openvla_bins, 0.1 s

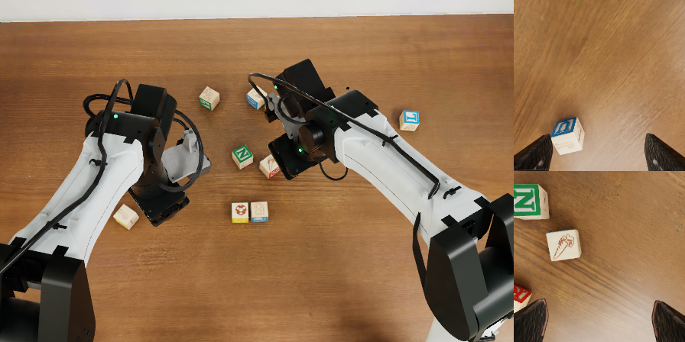R 75 -34 860, -10 11 99, 86 -49 14, 66. L -166 49 834, -2 38 93, 62 73 -28, 66. Camera 888, 3 -39 -92

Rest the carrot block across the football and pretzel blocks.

122 126 132 117 131 123 168 118 129 128 128 124 118 168
